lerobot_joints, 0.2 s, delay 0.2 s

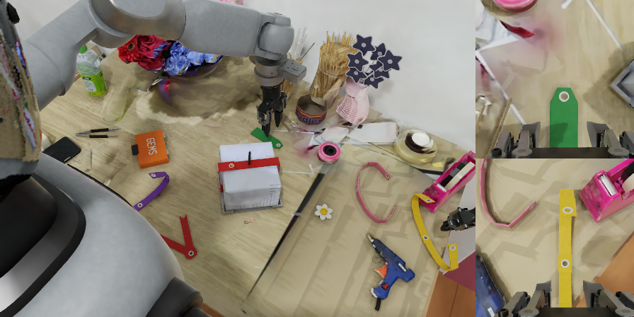R joints 46 33 -113 76 69 -36 -38, 529 -438 114, 18 15 -97, 64 -77 0, 31. L joints 157 85 -75 -41 -53 17 61, 623 47 52, -2 -12 -99, -99 12 0, 48. Camera -14 -225 848, 50 31 -81, 52 -85 0
{"right_j1.pos": 45.9, "right_j2.pos": 32.7, "right_j3.pos": -113.4, "right_j4.pos": 76.1, "right_j5.pos": 69.1, "right_j6.pos": -36.2, "right_j7.pos": -37.6, "right_grip.pos": 31, "left_j1.pos": 157.3, "left_j2.pos": 84.6, "left_j3.pos": -75.5, "left_j4.pos": -40.8, "left_j5.pos": -52.6, "left_j6.pos": 16.6, "left_j7.pos": 60.6, "left_grip.pos": 47}

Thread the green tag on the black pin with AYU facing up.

{"right_j1.pos": 46.0, "right_j2.pos": 32.7, "right_j3.pos": -113.4, "right_j4.pos": 76.1, "right_j5.pos": 69.1, "right_j6.pos": -36.2, "right_j7.pos": -37.7, "right_grip.pos": 32, "left_j1.pos": 159.1, "left_j2.pos": 87.0, "left_j3.pos": -74.5, "left_j4.pos": -38.4, "left_j5.pos": -51.8, "left_j6.pos": 17.4, "left_j7.pos": 60.6, "left_grip.pos": 47}
